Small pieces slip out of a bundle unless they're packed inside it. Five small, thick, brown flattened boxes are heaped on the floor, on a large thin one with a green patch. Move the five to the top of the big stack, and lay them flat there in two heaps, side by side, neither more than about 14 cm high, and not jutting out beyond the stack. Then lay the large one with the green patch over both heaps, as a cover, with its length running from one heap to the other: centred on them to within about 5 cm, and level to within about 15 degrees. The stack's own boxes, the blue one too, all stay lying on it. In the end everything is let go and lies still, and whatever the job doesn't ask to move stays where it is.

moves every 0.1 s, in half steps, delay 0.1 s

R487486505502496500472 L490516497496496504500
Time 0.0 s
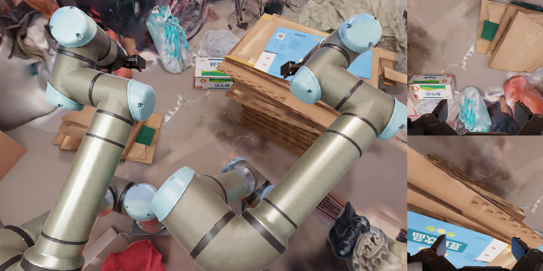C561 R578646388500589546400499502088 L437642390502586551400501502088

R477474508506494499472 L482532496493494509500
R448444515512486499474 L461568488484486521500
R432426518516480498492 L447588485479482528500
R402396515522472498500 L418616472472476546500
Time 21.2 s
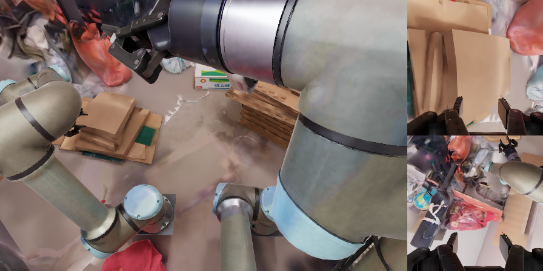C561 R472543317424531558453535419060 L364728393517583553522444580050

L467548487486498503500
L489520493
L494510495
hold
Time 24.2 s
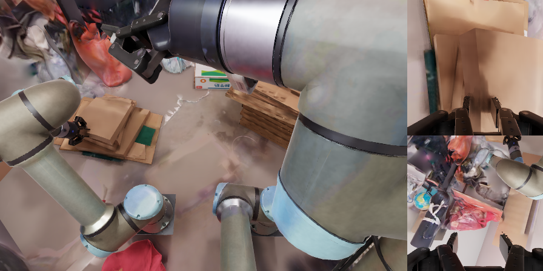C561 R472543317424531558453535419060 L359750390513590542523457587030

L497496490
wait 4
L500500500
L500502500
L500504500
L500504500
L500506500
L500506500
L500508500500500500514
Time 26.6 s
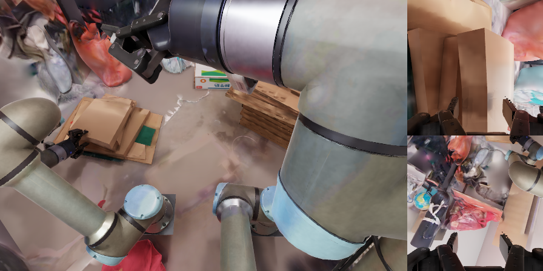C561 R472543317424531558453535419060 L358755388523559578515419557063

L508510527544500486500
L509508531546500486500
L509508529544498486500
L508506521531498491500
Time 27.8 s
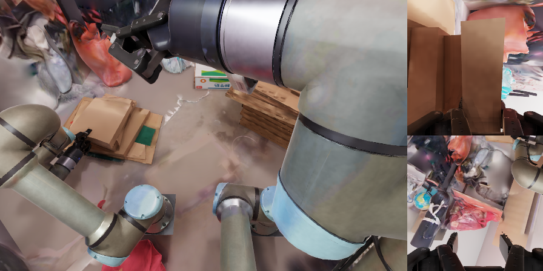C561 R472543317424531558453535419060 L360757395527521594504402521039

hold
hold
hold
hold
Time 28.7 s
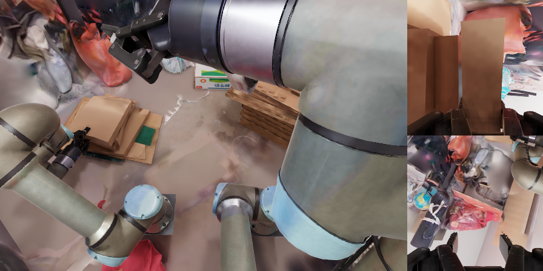C561 R472543317424531558453535419060 L360751395526522594504402521039

L530404505
L565398512500500496490
L591398517
L612396523
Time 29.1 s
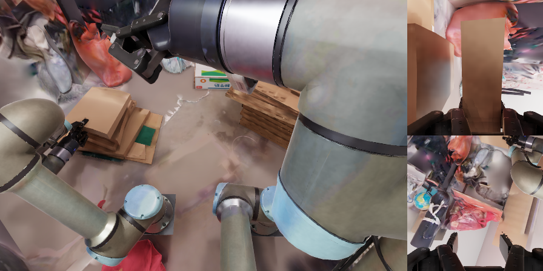C561 R472543317424531558453535419060 L367733397527521594503402521039

L612396523500500498490
L614394523500500496490
L614394523
L614396523500500496490
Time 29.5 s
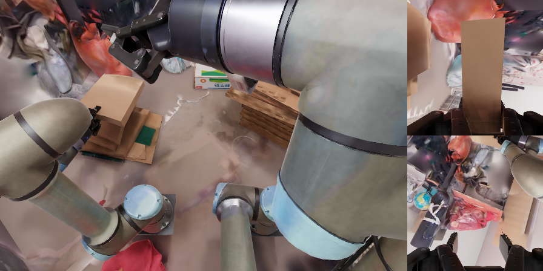C561 R472543317424531558453535419060 L388713401527520594501402521039

L614398523
L614398523498500496490
L616396523498500496490
L618400525
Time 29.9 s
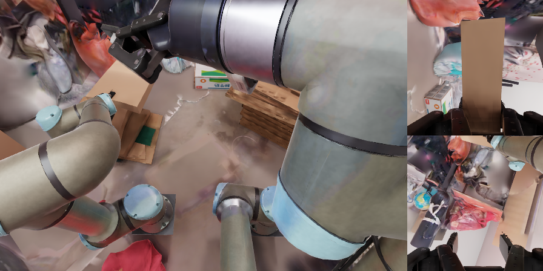C561 R472543317424531558453535419060 L410694406528520594499402521039

L620404527500502496490
L623414534
L625418538500504496490
L633426543500506498490
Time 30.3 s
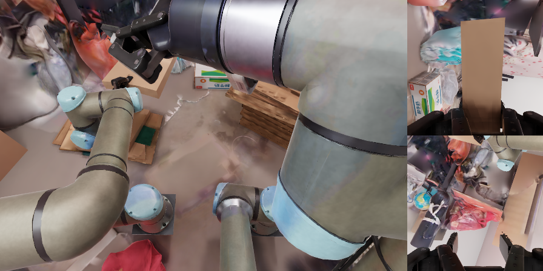C561 R472543317424531558453535419060 L432677411529519594497402521038

L632430547500506498490
L636440551500508498490
L637446555500508498490
L639458557500510498490
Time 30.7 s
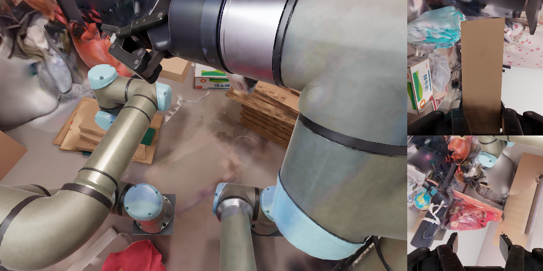C561 R472543317424531558453535419060 L457664420534519592497402521038

L641466562500512500490
L640476566498512500490
L640482570498514500490
L640490572498514500490
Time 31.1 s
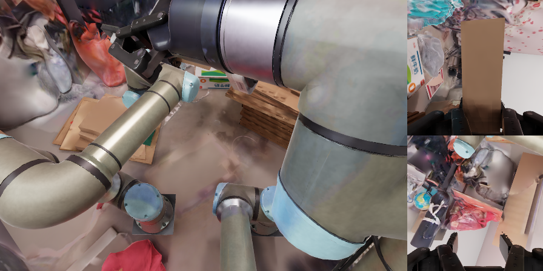C561 R472543317424531558453535419060 L483657431541519589498402521038

L640494574500514500490
L642494574500514500490
L640496574500514500490
L638496571500516500490
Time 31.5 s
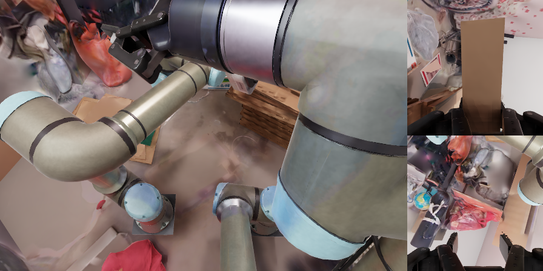C561 R472543317424531558453535419060 L509655444549519585499402522038

L636500567500516502490
L620506548500512502490
L604514530500508502490
L584522506
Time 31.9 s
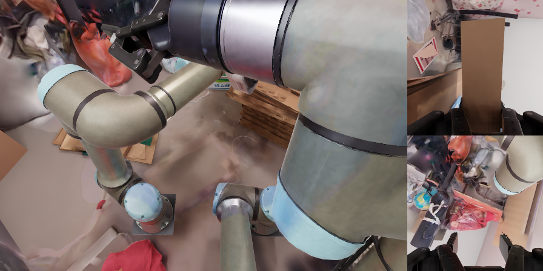C561 R472543317424531558453535419060 L532655455556519580502402521038

L575524495500504500490
L564530480
L559536473
L557538469
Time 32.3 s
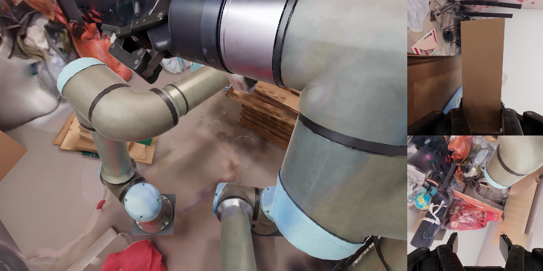C561 R472543317424531558453535419060 L546659453558518579502402521038

L555538469
L544530476
L532524483
L515514493
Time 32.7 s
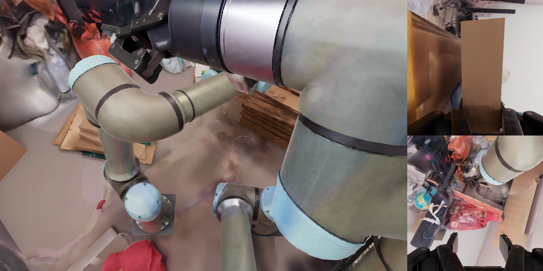C561 R472543317424531558453535419060 L555664448558519579502402521038

L504510496
L498506500
L498504500
hold
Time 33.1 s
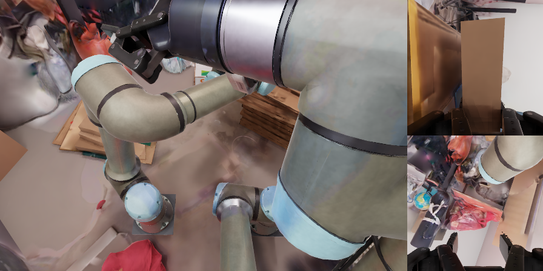C561 R472543317424531558453535419060 L556665447558519579502402521038

hold
L500504502
L500506502
L500506500
L500506500
L500506500
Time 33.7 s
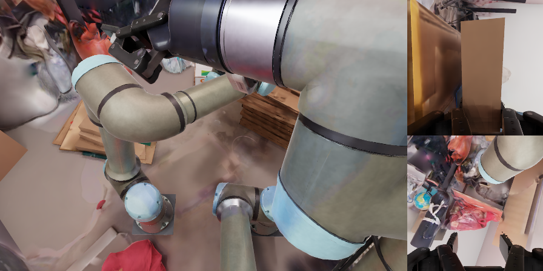C561 R472543317424531558453535419060 L556666447558519579502402521038

L500506500
L500508500
L500508500
L500508500
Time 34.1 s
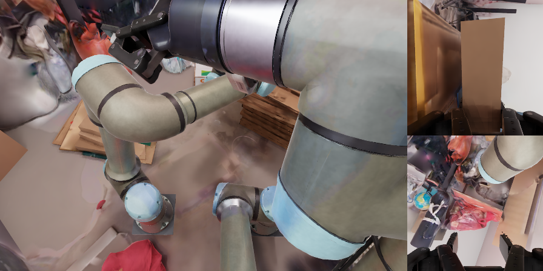C561 R472543317424531558453535419060 L556667447558519579502402521038

L500508500
L502508500
L502508500
L500508500
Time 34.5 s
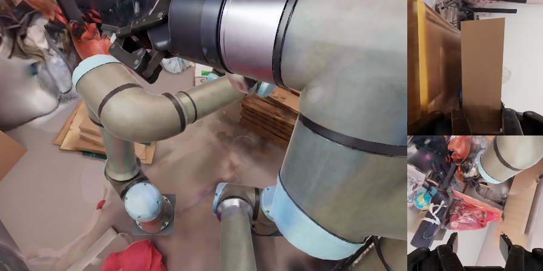C561 R472543317424531558453535419060 L556668447558519579502402521038

L500508500
L500508500
L500506502
L500506502
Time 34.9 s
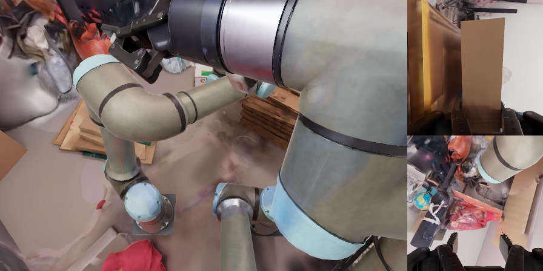C561 R472543317424531558453535419060 L556669447558519579502402521038

L500506500
L500508500
L500508500
L500506500
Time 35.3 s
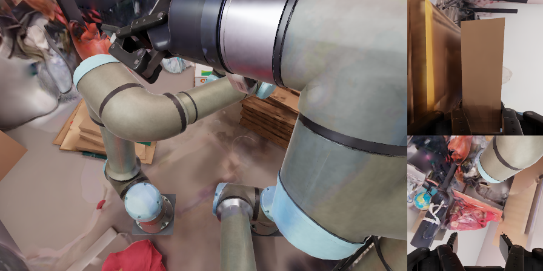C561 R472543317424531558453535419060 L556669447558519579502402521038

L500506500
L500508500
L500508502
L500508500
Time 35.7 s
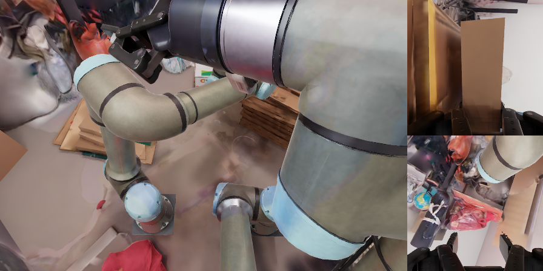C561 R472543317424531558453535419060 L556670447558519579502402521038

L500508500
L500500500
hold
hold
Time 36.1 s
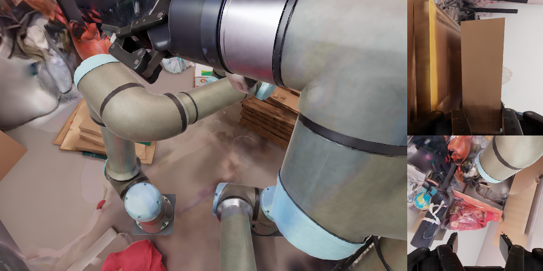C561 R472543317424531558453535419060 L556671447558519579502402521038

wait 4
L500498500
L500498502
L500498502
L500498502
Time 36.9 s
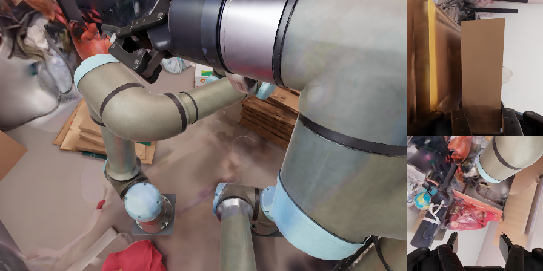C561 R472543317424531558453535419060 L556670447558519579502402521038

L502498500
L502498500
L502496502500500500514
L502496502
L502496502498500502514
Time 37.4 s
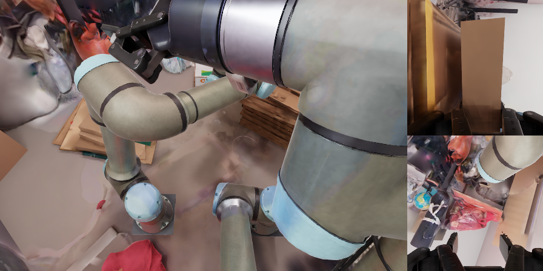C561 R472543317424531558453535419060 L556669448558519579502402521040

L500496502496500502509
L498500500487500509510
L496500498481500514510
L480502476485500513510
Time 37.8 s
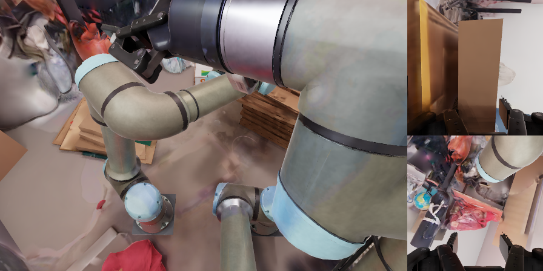C561 R472543317424531558453535419060 L556669448557524578505404526057

L464502454493500505500
L454496435
L454486433
L463484446
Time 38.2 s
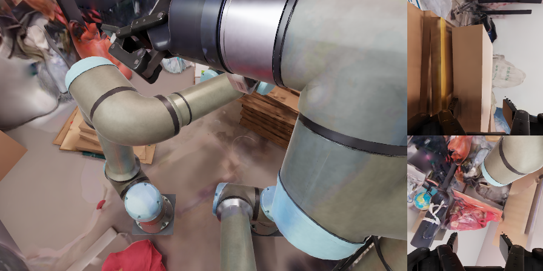C561 R472543317424531558453535419060 L550669440556531577509405531062

L470486461
L486492481
L493496491
hold
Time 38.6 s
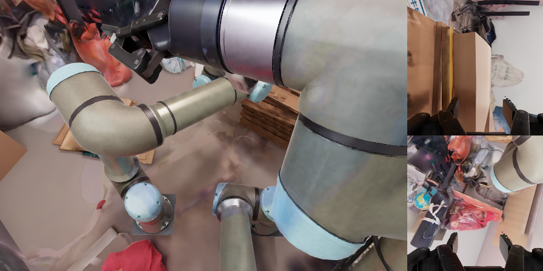C561 R472543317424531558453535419060 L545667434556530577509405531062

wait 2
L489498491
L478498482500496500500
L446494459504492502500
L425492443506488505500
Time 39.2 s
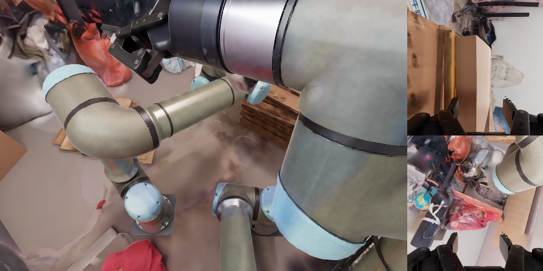C561 R472543317424531558453535419060 L543666431555530578509405531062

L393486422510486505494
L380486410510484505494
L364488409510484505490
L361492415508484505500
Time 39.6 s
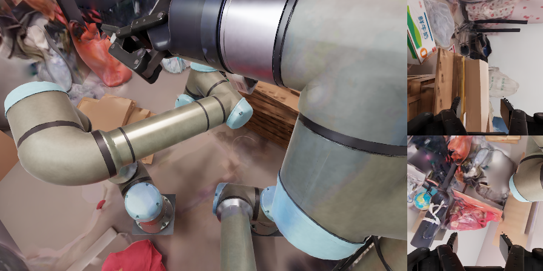C561 R472543317424531558453535419060 L523664417547528584509404526056

L354500432504488504495
L351506442502490504500
L349516462497496506500
L352522474495498506500
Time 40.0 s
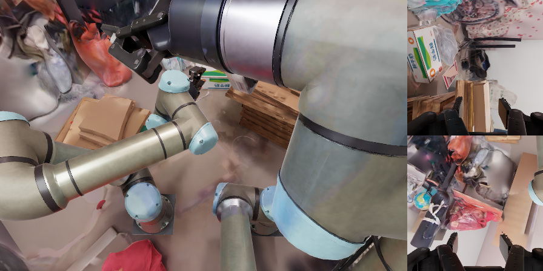C561 R472543317424531558453535419060 L497664405540527588510404525051

L360526489494500503500
L374526496494502503500
L383526501494502503500
L385526501494502503500
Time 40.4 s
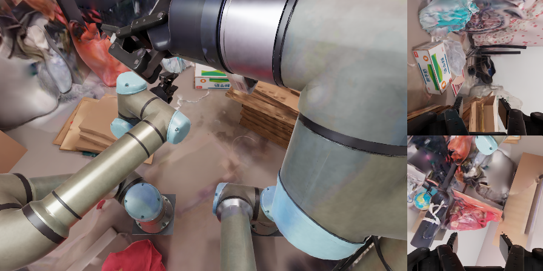C561 R472543317424531558453535419060 L472669403539531587513405528051

L385526501494502503500
L381526501494502503500
L373528502492502503500
L363530503492502503500
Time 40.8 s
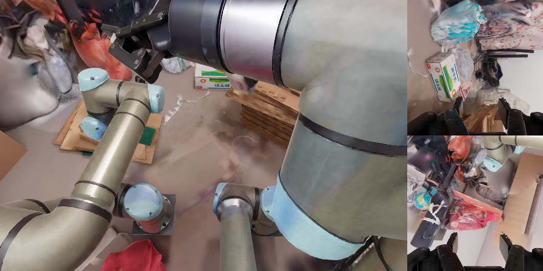C561 R472543317424531558453535419060 L450673403540536585516407532051

L351538502489504505500
L345542499489504505500
L348556496485502507500
L350566492483500506500
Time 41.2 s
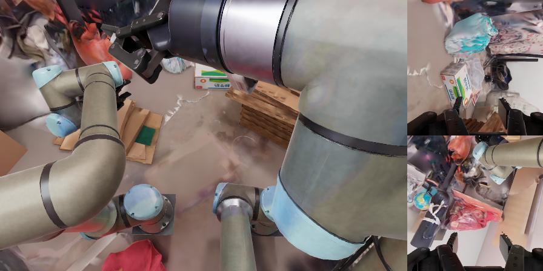C561 R472543317424531558453535419060 L423680403540542581519409538051

L361584487479500508500
L365594483479498508500
L382610477475498510500
L388620473473496509500
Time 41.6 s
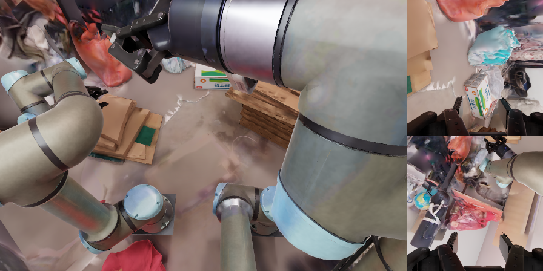C561 R472543317424531558453535419060 L398695401537554575523416549051

L403632469469494511500
L411636467469494511500
L421640464469494513500
L421642464469494513500
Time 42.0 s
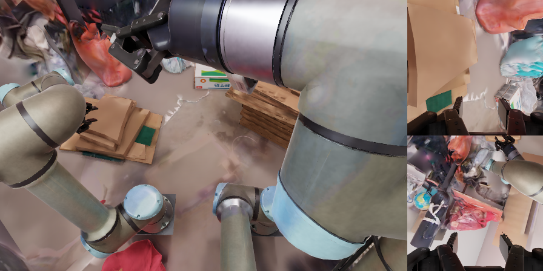C561 R472543317424531558453535419060 L380719395531570564527429565051

L431626467471494511500
L438612472473494509500
L458576480481496506500
L471552485487496505500
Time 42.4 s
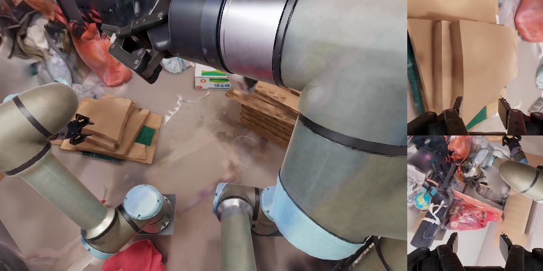C561 R472543317424531558453535419060 L367741390523582552529443577051

L489522493
L496510498
hold
hold
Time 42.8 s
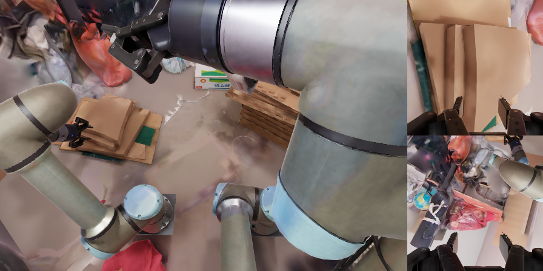C561 R472543317424531558453535419060 L365746388521585549529447580051

L501510506
L505520511
L510544525
L515560534
L516568540
L517564536
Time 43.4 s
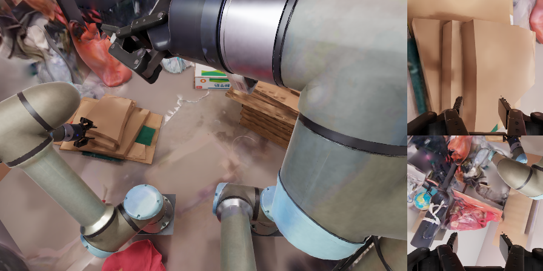C561 R472543317424531558453535419060 L367753393521585549529447580051

L513554529
L512548525
L508536519
L506530517
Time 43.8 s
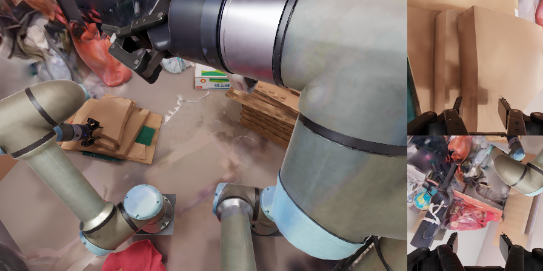C561 R472543317424531558453535419060 L369763398521585549529447580051

L503516510500502500460
L502508504500502500460
L502502500500502500460
L502500498500500500466
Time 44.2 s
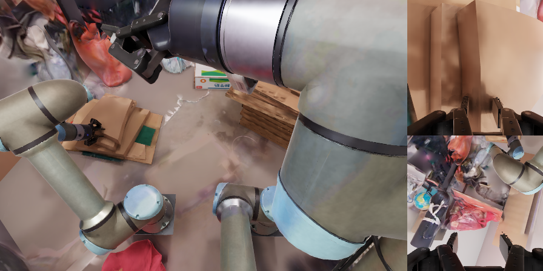C561 R472543317424531558453535419060 L370766400521585549529447579034

L502500498500500500467
L500500500500500500468
L500490500496500500468
L500480500494500501490
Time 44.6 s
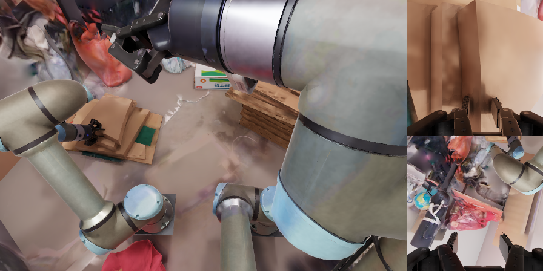C561 R472543317424531558453535419060 L370766400521585549529447580032

L497472490490500501490
L494468481490500503490
L487476451
L481484424500500502490
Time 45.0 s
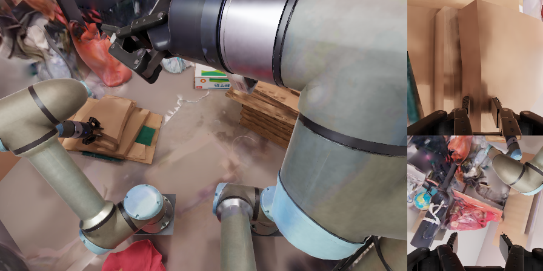C561 R472543317424531558453535419060 L369761398521588543530452582032

L479492406
L481492408
L485494430
L489494451
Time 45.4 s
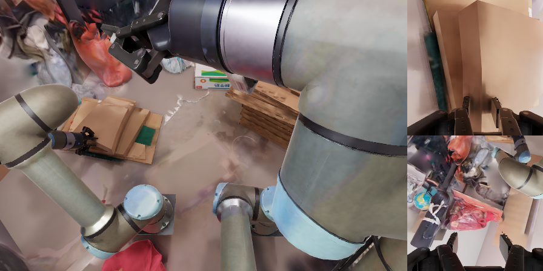C561 R472543317424531558453535419060 L366760382521587544530452582031

L496496480
L499498490
hold
hold
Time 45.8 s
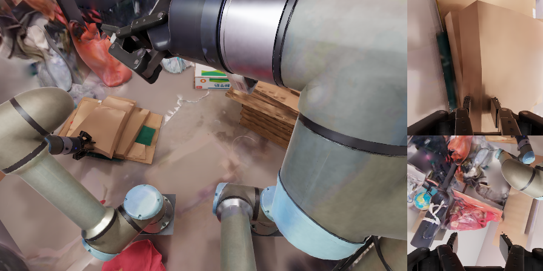C561 R472543317424531558453535419060 L365759378521587544530452582030

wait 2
L500502500
L498504500
L498504500
L500504500
L500506500
L500508500500500498514
L500510500500500498506
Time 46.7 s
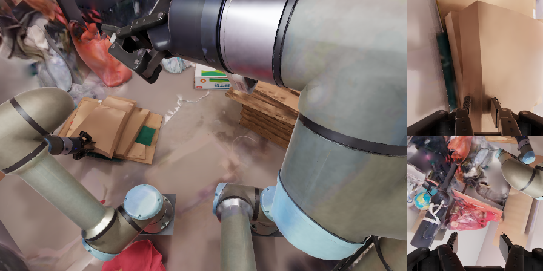C561 R472543317424531558453535419060 L365760378520587544530452582030

L500510500502498498517
L500510500504498500511
L500510498514496497514
L498508498521494494506
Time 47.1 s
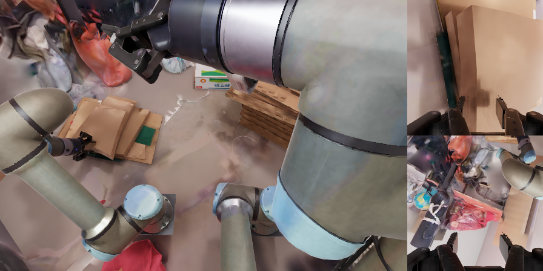C561 R472543317424531558453535419060 L365761378521586546529449581045

L498512496537488489510
L496516496549484487506
L497518494556482485512
L496516496554484485506
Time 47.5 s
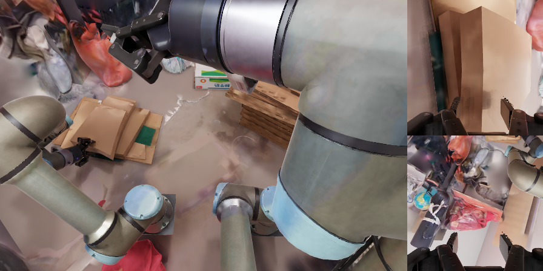C561 R472543317424531558453535419060 L364763377521570568519429568057

L500512502545488488507
L501508508539492490500
L506506521539498490500
L507506529543500488500
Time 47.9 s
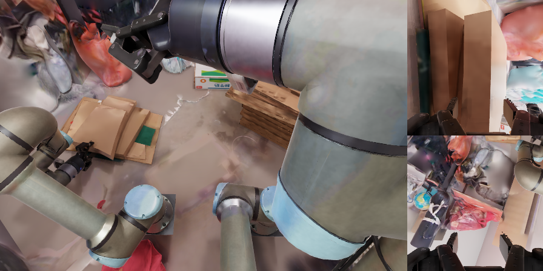C561 R472543317424531558453535419060 L364765379520546587510411545063

L509504529541500490500
L508502525537498491500
L506502519527500492500
L507504515521500494500
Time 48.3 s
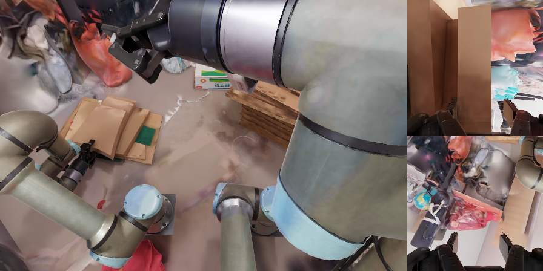C561 R472543317424531558453535419060 L365765383521521595504402521063

L505504509510500497460
L504504502504500498460
L502502500500500498460
L502502500500500500460
